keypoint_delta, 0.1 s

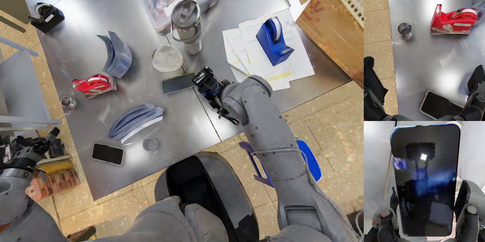R 7 638 152, -29 92 28, 71 1 71, 86. L -607 447 -2, -23 56 79, 96 1 28, 121. Camera 682, -21 97 7, 98 21 0

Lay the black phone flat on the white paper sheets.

R529493523514501519492499490
